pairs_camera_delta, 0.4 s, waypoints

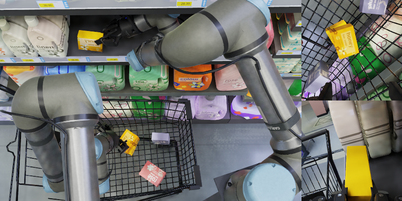R -194 -233 1251, -87 25 42, 6 -80 60, 31. L -137 145 1409, 19 -7 98, -70 -71 9, 81. Camera 920, -2 -36 -93

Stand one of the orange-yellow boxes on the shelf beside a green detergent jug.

R: position x=-21 y=-14 z=+50 rotation rx=+15.5 ry=+3.1 rz=-6.1 grip=-30 | L: position x=+7 y=+24 z=+93 rotation rx=-21.2 ry=-1.7 rz=-9.8 grip=+1
